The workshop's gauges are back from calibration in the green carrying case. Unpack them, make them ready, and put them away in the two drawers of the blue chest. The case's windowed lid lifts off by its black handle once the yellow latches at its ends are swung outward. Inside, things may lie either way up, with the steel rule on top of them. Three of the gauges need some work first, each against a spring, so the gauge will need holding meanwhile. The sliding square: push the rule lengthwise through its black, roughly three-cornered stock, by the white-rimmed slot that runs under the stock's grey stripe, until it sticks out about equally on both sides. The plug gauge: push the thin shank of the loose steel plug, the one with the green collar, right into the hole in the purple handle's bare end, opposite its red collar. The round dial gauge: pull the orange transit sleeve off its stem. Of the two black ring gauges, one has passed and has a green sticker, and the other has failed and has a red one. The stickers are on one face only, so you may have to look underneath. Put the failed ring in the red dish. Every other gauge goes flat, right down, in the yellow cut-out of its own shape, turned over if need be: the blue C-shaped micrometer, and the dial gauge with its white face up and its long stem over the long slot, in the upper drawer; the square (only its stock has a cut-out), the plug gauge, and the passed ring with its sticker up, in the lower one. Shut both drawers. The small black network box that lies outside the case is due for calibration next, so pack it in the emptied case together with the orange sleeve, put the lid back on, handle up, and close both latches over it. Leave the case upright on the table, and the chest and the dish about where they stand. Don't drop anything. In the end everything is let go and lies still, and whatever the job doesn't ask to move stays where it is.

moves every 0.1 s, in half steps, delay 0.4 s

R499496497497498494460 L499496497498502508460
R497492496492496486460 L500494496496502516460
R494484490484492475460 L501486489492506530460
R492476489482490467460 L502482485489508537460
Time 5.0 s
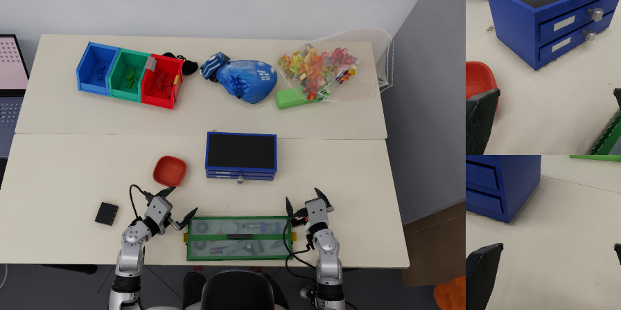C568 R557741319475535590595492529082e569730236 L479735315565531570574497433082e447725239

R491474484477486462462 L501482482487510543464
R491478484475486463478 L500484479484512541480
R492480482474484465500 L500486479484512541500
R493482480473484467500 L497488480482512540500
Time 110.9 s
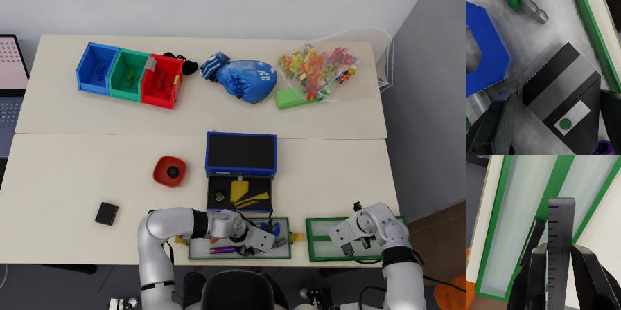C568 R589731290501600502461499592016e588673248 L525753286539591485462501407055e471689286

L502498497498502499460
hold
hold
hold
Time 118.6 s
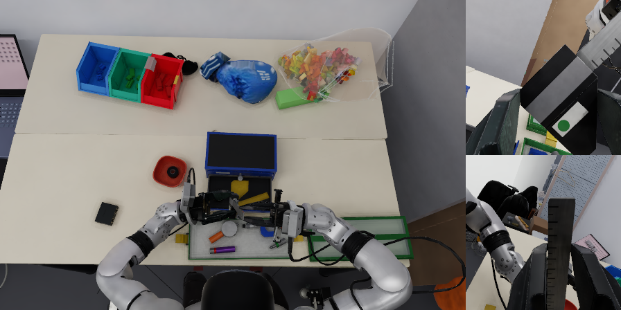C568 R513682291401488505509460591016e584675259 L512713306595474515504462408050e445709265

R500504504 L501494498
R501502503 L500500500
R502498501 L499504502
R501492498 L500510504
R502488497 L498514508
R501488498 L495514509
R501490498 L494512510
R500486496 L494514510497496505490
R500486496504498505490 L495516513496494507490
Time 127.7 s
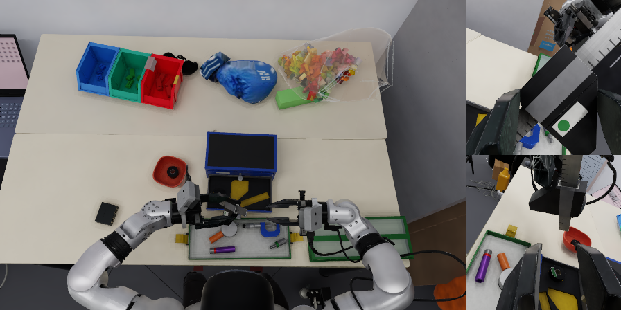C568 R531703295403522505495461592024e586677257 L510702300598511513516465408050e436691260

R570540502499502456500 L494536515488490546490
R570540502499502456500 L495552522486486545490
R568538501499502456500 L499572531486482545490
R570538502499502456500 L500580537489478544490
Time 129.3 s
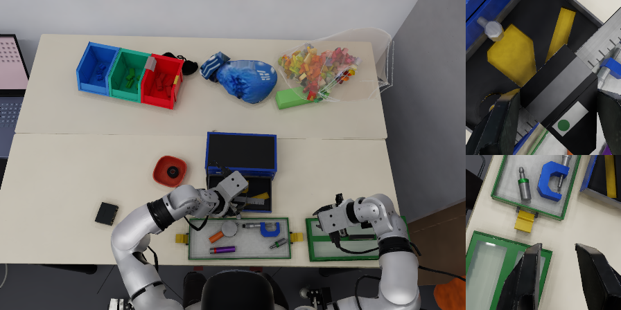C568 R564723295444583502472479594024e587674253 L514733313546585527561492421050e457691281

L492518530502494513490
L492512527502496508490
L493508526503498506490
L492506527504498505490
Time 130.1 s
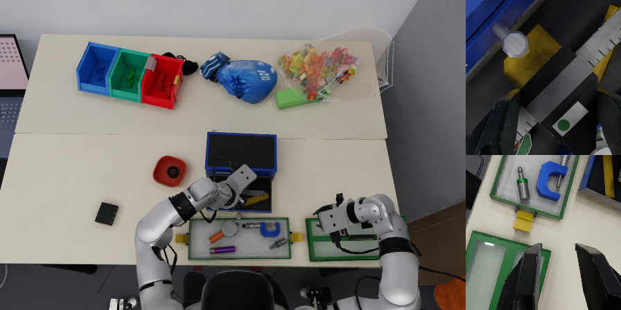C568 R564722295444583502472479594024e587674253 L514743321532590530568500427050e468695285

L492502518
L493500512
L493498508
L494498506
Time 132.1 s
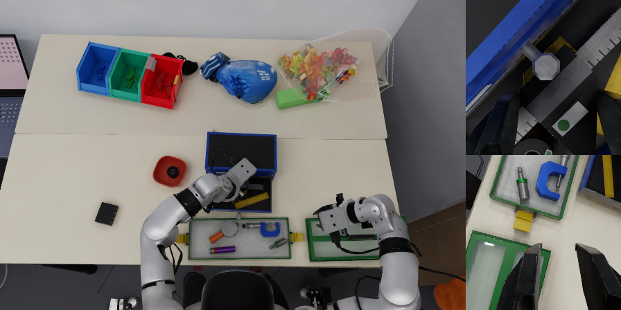C568 R564722295444583503472479594024e587674253 L514744325530590531568502427050e471693285

L502506501
L500510500
L500510500
L500512500
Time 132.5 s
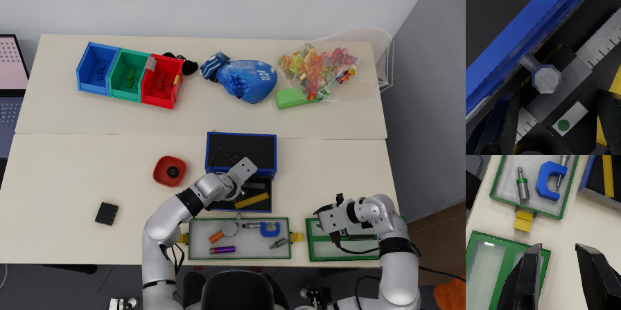C568 R564722295444583503472479594024e587674253 L515745327532590531568501427050e472694285

L500514500
L501510498
L501506498
L499504497
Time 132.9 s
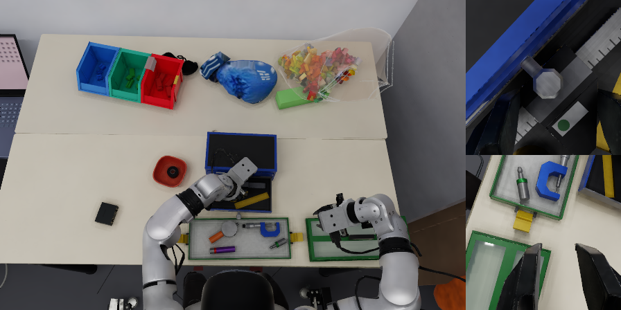C568 R564722295444583503472479594024e587674253 L515746327532589531568501427050e472694285

L499504497
L499504497
hold
hold
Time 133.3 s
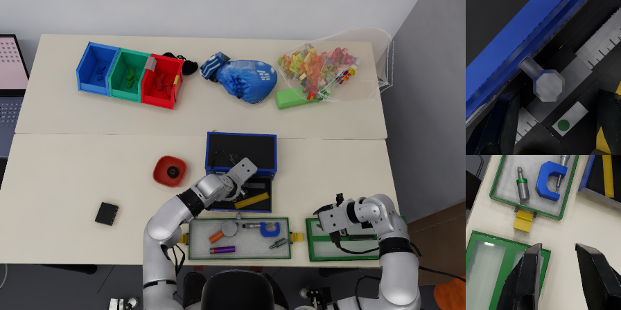C568 R564722295444583503472479594024e587674253 L515747327532590531568501427050e473695285

hold
R493512496497498496500 L500502500498500499514
R486522492497494494500
R473546483492490486500 L498500499
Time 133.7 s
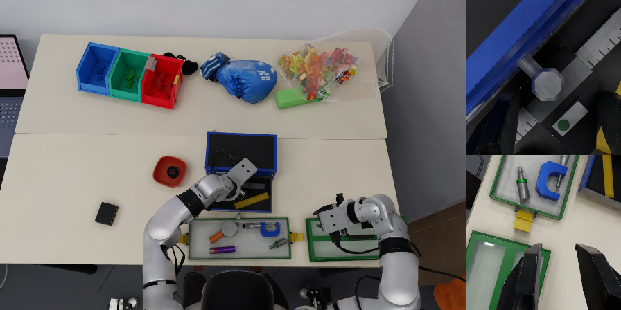C568 R564722295444583503472479594024e587674253 L515747327532590531568500427050e472695285

R461564476487486482500 L496496500501498503492
R470552479488488484500 L495496502501498503491
R471552477488488484500 L491478491500500500495
R470560476489488483500 L490462481
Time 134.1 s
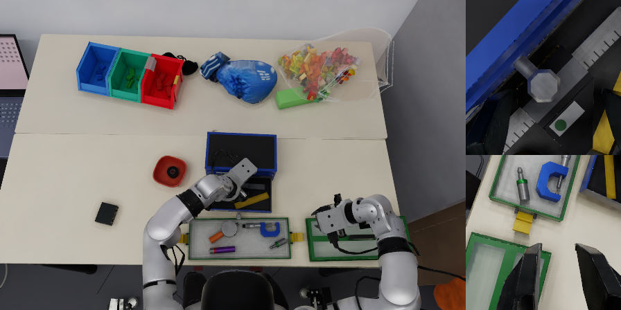C568 R562725295446584501470480593024e586674254 L516747326534589529568498427062e472695285

R475550479490488485500 L495464481
R474554477488488484500 L495468463496512503500
R471560475487488482500 L496468445493520508500
R474550477488488484500 L495472451496518507500
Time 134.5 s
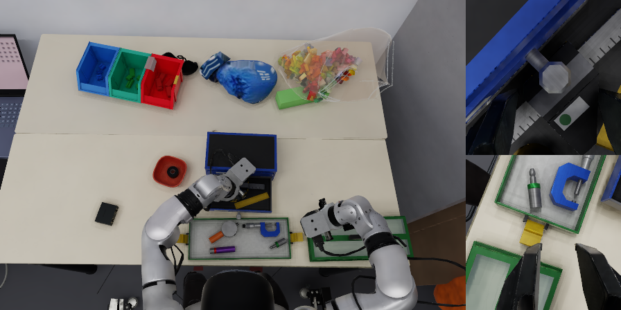C568 R556732292453588494464487592024e585675257 L514746326532590531569501427054e471694285

R492528486494494490500 L498474442493524508500
R504510493 L495474431494528510500
R502508492 L494478440495524509500
R502506492 L497484432493526508500
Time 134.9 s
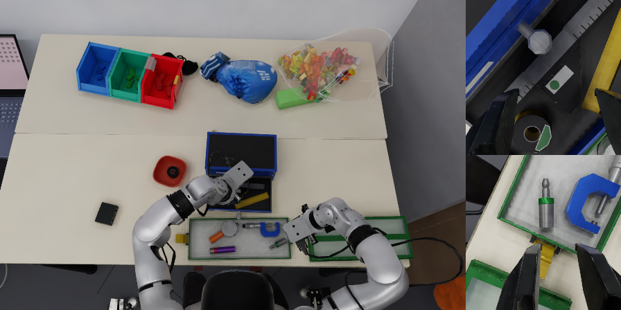C568 R549742288462591483455497589024e583676262 L511740320530591529563503423054e466691285

R503506495 L493486425492530510500
R503506495 L494490440493524508500
R502504497 L495500435492526507471
L491508429491530509471e487478495
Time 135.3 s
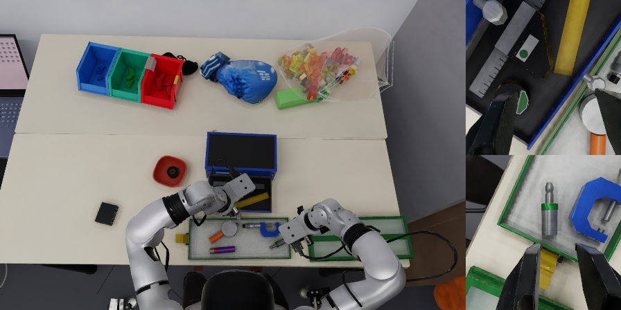C568 R550742288463591483455498590024e582677264 L510736312528593524554506416054e463689284

L488520418490534510483e485480494
L488530423490532510500
L493534430487526507500
L494520458491516504500
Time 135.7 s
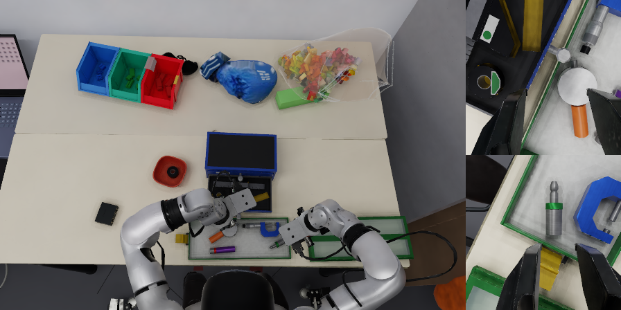C568 R550743288464591483455499589024e582677264 L508735303526595518540507409035e461688283

L493516467494512503500e497490498
L493516471494512503500e498488499
L494518469495512504500
L495518472494510503500
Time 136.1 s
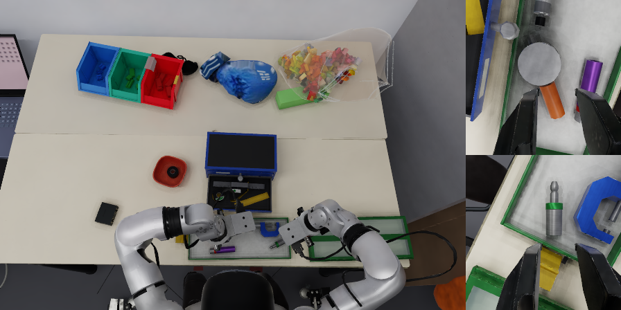C568 R550743288464592483455499589024e582677264 L507739292524597511523505403026e459686282

L496514477496508503500
L496512477495508502500
L497512480496508503500
L497512480496508503500e502496501
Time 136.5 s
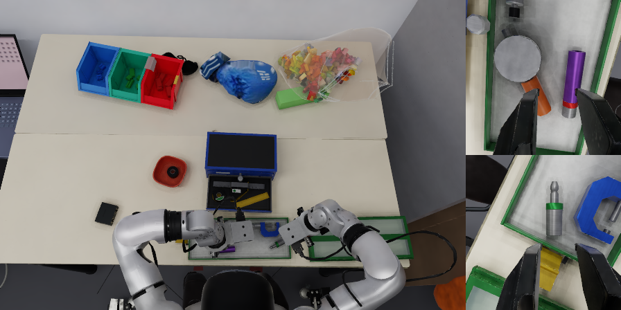C568 R550743288464592483455499589024e582677264 L506741287522597507516504401026e459685282

L496512482496506503500e502494501
L497508489
L498506492
L497504496
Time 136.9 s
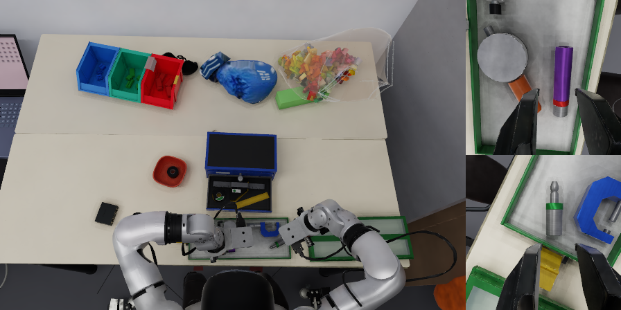C568 R550743288464592483455499589024e582677264 L505742284522598505512503401026e459685282

L497502496
L497502496
L499502497
hold
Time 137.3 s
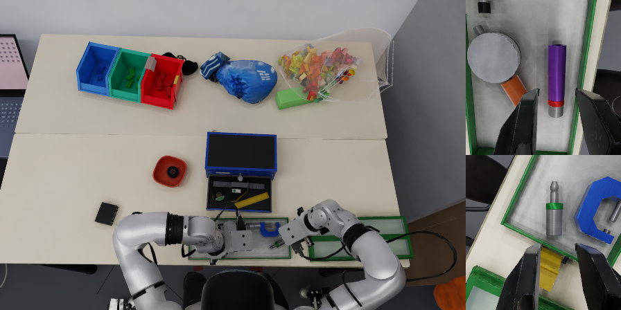C568 R550743288464592483455499589024e582677264 L505743283521598505510503401026e459684282

hold
hold
hold
R495510497500500500495 L501512498
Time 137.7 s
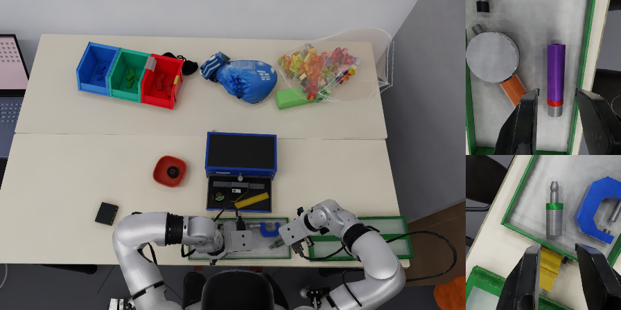C568 R550743288464592483455499589024e582677264 L505743283521598504510502400026e459685282

R492520493500500500495 L503520499
R492526493 L506528501
R494526494 L509528505
R493522496 L509526505
R495518497 L506520506
R496514500 L506518506
R497514498 L504516505
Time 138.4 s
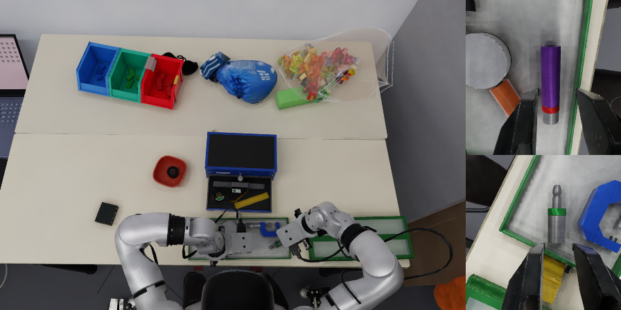C568 R549747286463591482454499589020e582678265 L506748281521598502509500400026e460687283

R497512498 L504516505
R498512499 L504516505
R498510499 L505512503
R500506500 L503506502
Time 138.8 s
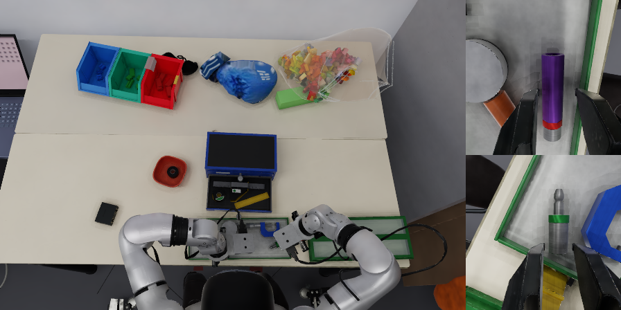C568 R547750286463591482454499589020e581680266 L506751282521598503509501400026e461690283

hold
hold
hold
R502500501500502500479 L502500501498500499475
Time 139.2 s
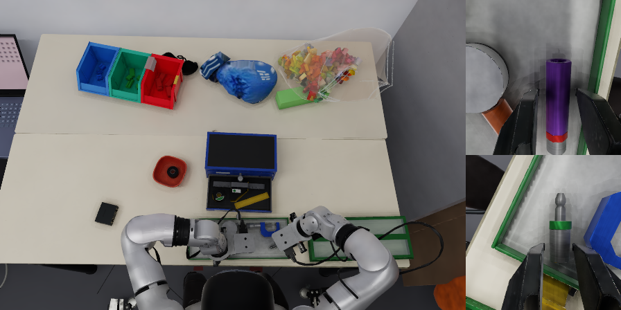C568 R547751285463591482454499589020e581680267 L507753283520598503510501400026e461692283

R502500501500502500479 L502500501498500499475
R502500501500500500485 L502500501500500500486e498510499
R502500501500500500486 L502500501501500498486e498510499
R500500500500500500486 L502498501501500498486
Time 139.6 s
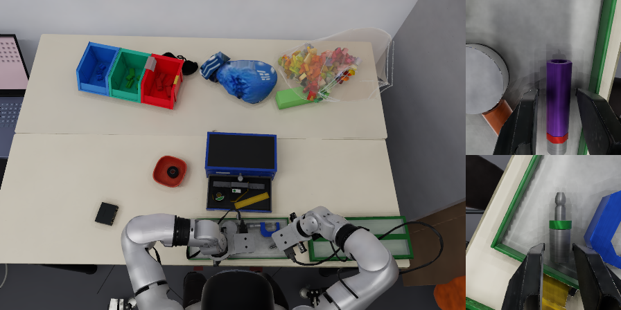C568 R547751285464591482455499589017e581680267 L507753283521598503510501400021e461692283

hold
L501500498
hold
hold
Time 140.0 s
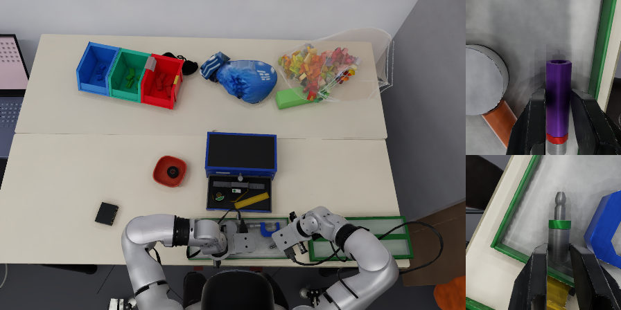C568 R547751285464591482455499589015e581680267 L507753283521598503510501400016e461693283

hold
hold
R500490500 L500490500
R500478500 L500480500
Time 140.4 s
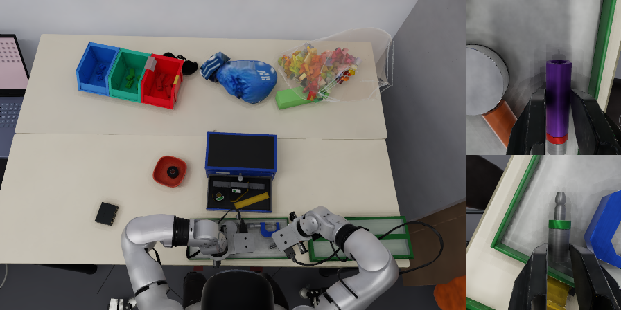C568 R547751285464591482455499589015e581680267 L507753283521598503510501400016e461693283

R496462503505500503490 L498460503498496499490
R491452504508498507490 L497448505497494496490
R481458510518494512490 L497450514492484489490
R471466516527492517490 L497456521490478481490
R464474519538488519490 L499460531488472475490
R465476522541488521490 L502462538488470473490
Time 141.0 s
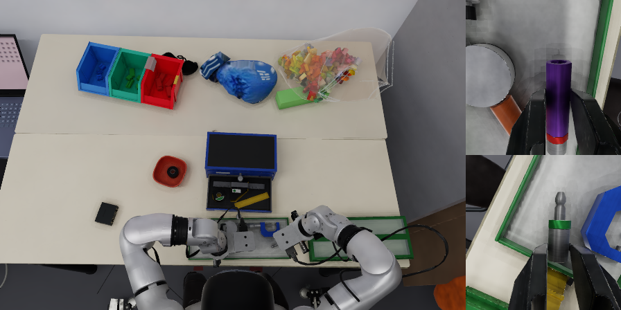C568 R548747286463592485455497589015e582678264 L507748284522597504512502401016e459690282

R462476523542486519490 L503462540488470473490
R463476521542488519490 L502460542488470473490
R464478519541488516490 L499460543487470474490
R466478520541490516490 L499460543485472473490
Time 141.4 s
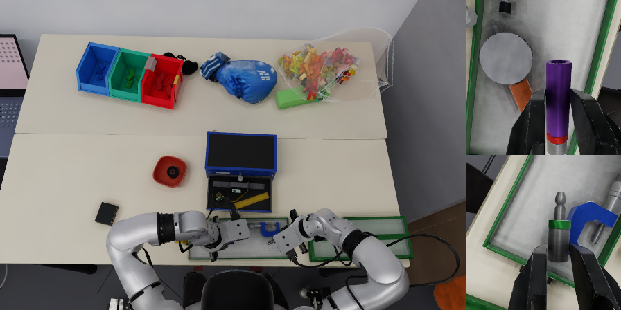C568 R544743288456590496453480586015e584677261 L505743287531595502525494403016e454687280

R466478520541490516490 L501472530492482482490
R466478520541490516490 L502482517496490491490e497510498
R468478521544490515490 L503490506e500512500
R468476521545492514490 L502492505
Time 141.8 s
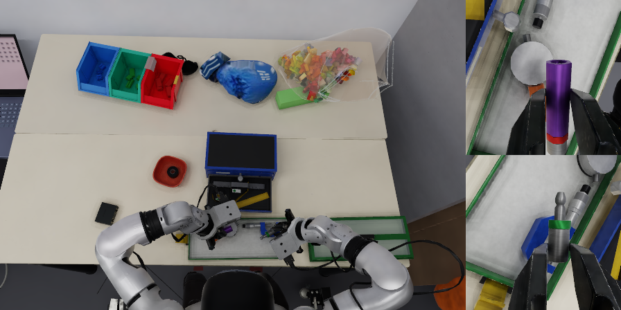C568 R538741291447584514451456575015e585676259 L505738293545589500540480410016e450687277

R468476521546492512490 L500490509
R468474521546494512490 L502494505
R468474521546494512490 L501494503
R466474520544492511490 L501496503
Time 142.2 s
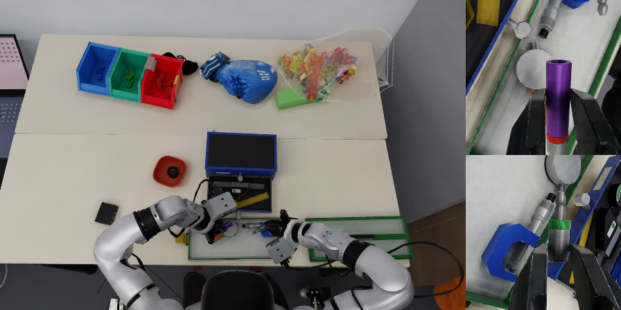C568 R533738295439573530452436560015e585677258 L505736295550587499544474414016e449688276

R466476520543494510490e500524509
R471476519539496508490e500524509
R475474516535496508490
R481474514527496506490
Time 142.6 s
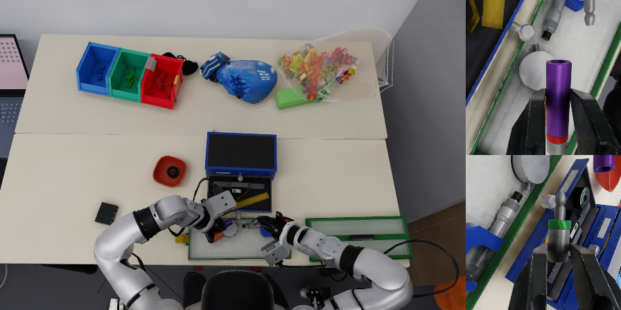C568 R528735299433558547455418537015e585679259 L505735296550587501544475414016e449688276

R483482506519496506490 Le500512500
R483484506519498506490 Le500514500
R480482507522496505490
R481482510525498505490
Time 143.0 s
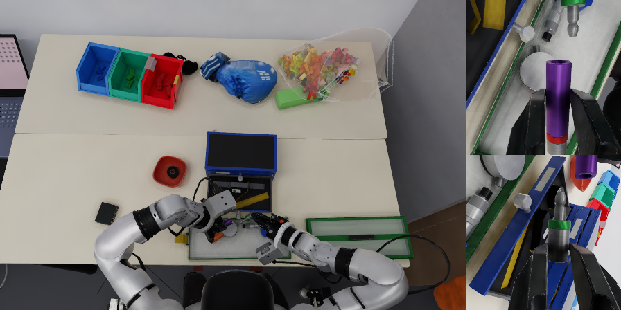C568 R524733302430547555458412521015e585682260 L505735296550587501544475414016e449688276

R484484507519498503490
R489488503511498504490
R493488501507498504490
R492492498
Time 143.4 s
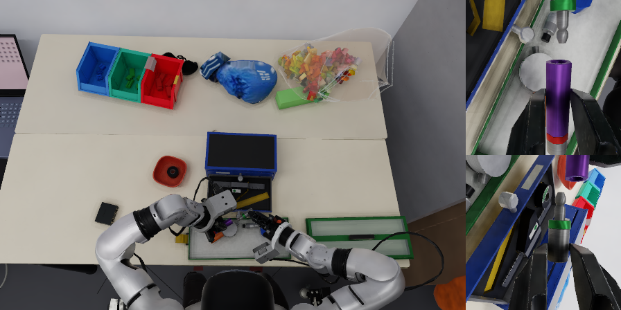C568 R523732303429540558459410513015e585684262 L505735296550587500544475414016e449689276

R492492498
R493492496
R495492497
R497496498
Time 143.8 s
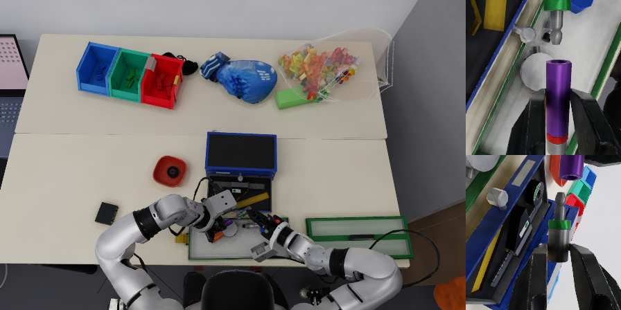C568 R522731304429536560460409508015e584685263 L505735296550587501544475414016e449689276

hold
hold
hold
hold
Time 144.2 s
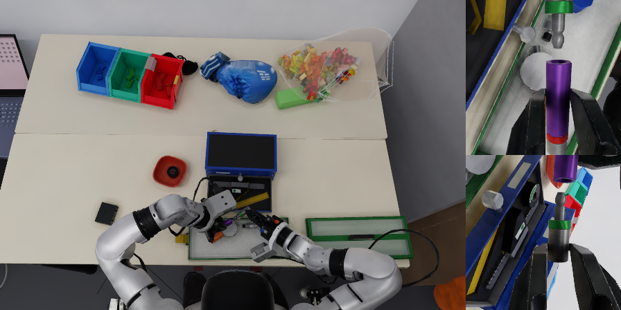C568 R521731303428535560461408507015e584685263 L505735296550587501544475414016e449689276

L503500499
R498500499501500498490 L503500499
R497498498 L504498500
R495498497 L503498502
R495500497499498497490 L504496500
R496500500 L504496500
L503496499
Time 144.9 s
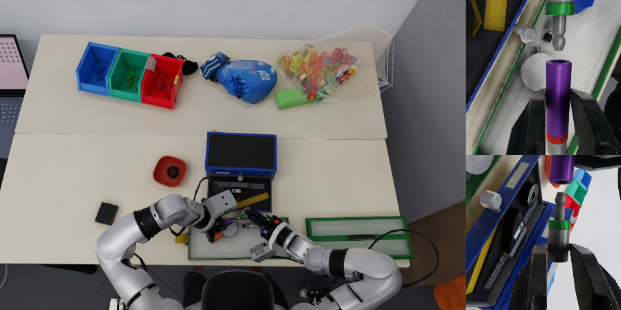C568 R521730303428535560461408506015e584685263 L505735296550587501544476414016e449689276

L503498499
hold
R494500499
R493500496
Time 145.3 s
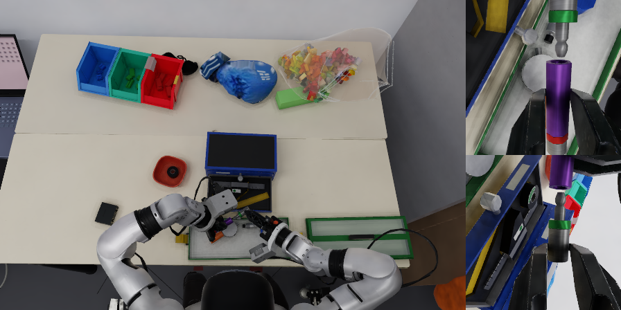C568 R520730303428535560460409506015e584685263 L506735297549587501544476414016e449689276

R491502495 L503498499
R492502493
R489506491 L506498501
R485506490 L510498503
R482508488 L514496508
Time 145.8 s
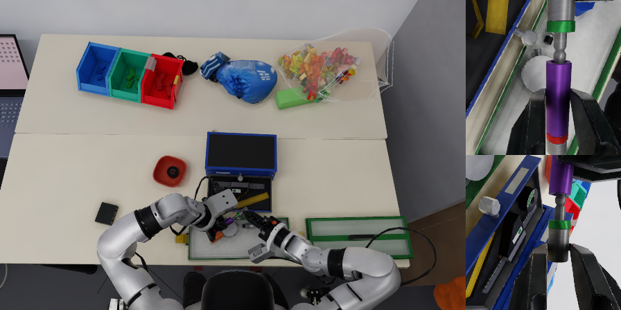C568 R519730303428536560460409506015e584686264 L506735297550587501544476414016e450689277

R483508486 L518494508
R484504487 L517492507
R488502489 L516492504
R485502485 L517492502
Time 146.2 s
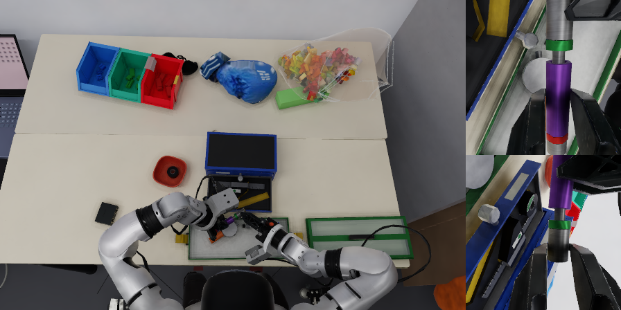C568 R518731302429536561459409506015e583687265 L506734297549587501545476414016e451689277

R489502487 L513492501501502494490
R492502486499494502490 L510494499501502494490
R496498491498494503490 L506494497502502492490
R499498493496494503490 L501496494503502495490
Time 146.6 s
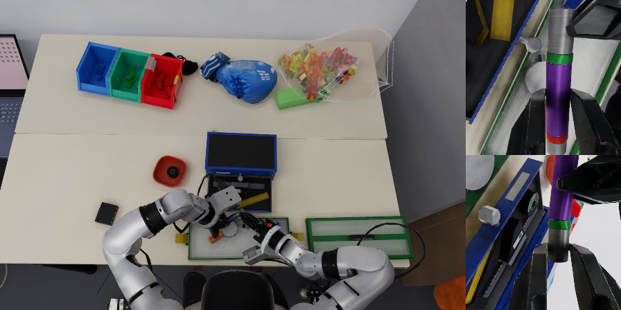C568 R517732302431536563459409506015e582688266 L507734299547588501546477414016e452689278

R500496496496494503490 L500496496503502495490
hold
hold
hold
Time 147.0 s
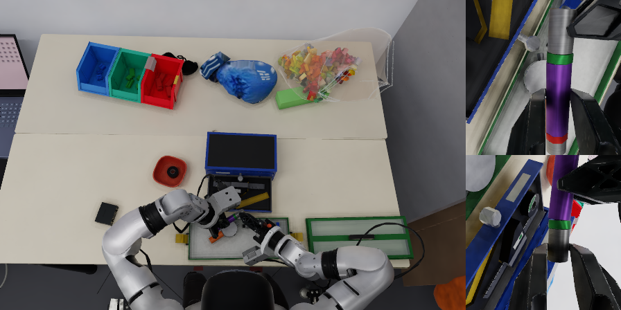C568 R517732302430536562459409506015e582689266 L507735298548588500545475414016e452689278

hold
R498500499 L505498503
R495502497 L507498504
R490504494 L512496507
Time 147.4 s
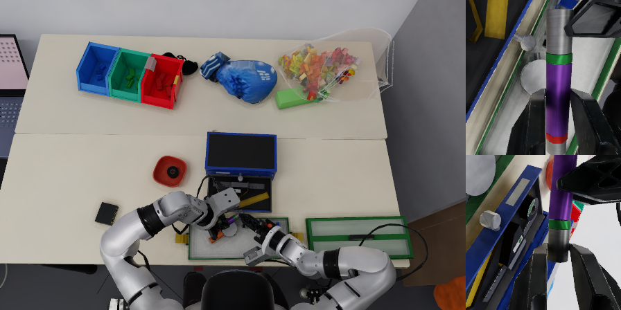C568 R517732301429536560459409506015e582688265 L507734297549587500544475414016e451689278

R482506488 L516494509
R479508484 L518492508
R478508481 L519490506
R479504479499494502490 L519490503501502494490
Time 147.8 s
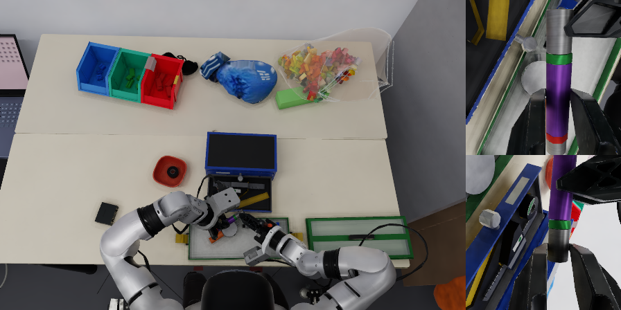C568 R517731302430536561459409506015e582688266 L507734298549587501545476414016e451689278

R482502479496492503490 L518488501502502492490
R486500481496490503490 L515490497502502492490
R491500484495488504490 L510492494502504492490
R493498487495488504490 L507494492502502492490
